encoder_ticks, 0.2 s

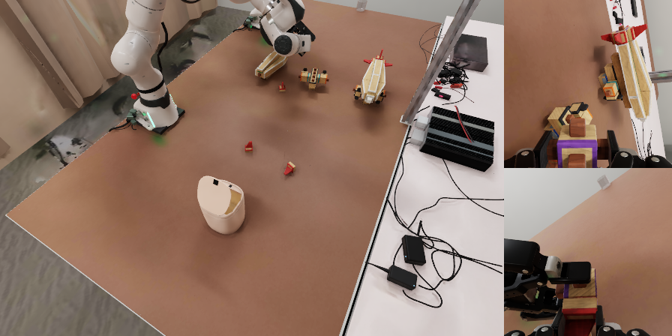R joints 22 31 28 -112 90 142 -101, 378 84 168, -18 88 -43, 85 -8 -52, 31. L joints -45 7 -17 -144 110 132 133, 386 120 169, 87 -13 -48, 44 -25 86, 54. Camera 861 -1146 848, -33 52 -78, 87 50 -3
2295,2400,2364,769,3070,3661,900,31,1539,2122,1856,404,3300,3545,3566,54

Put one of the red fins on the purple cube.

2294,2375,2365,735,3101,3689,888,0,1540,2127,1860,407,3300,3541,3566,14
